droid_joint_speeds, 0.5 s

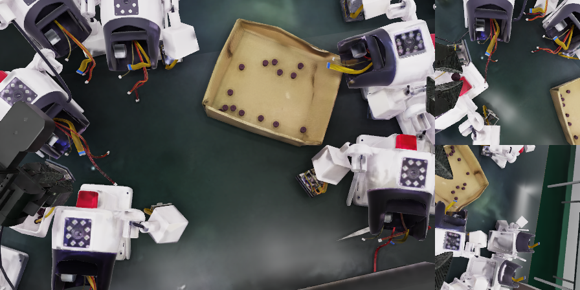R joints 19 -9 -26 -154 18 72 58, 378 -329 356, 78 22 -58, 28 -96 1, 95. L joints -43 83 -54 -134 78 66 3, 313 275 248, 18 -22 -96, -75 -66 1, 11. Camera 169 44 996, 21 -4 -98, -16 -99 0

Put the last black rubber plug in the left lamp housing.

[0.00, 0.00, 0.00, 0.00, 0.00, 0.00, 0.00, 0.00, 0.09, 0.32, -0.09, -0.07, -0.31, -0.29, -0.34, 0.93]
